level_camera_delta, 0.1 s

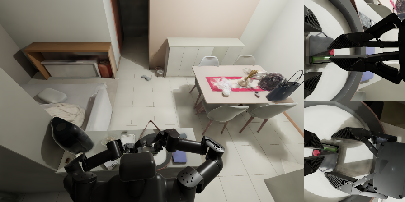R 58 1092 403, -21 98 -6, -31 0 95, 15. L 30 1124 401, 83 55 11, 13 1 -99, 79. Camera 1149, 2 76 65, 100 -2 0

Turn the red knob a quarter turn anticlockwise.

R499503500500500500501 L500500500500500500499
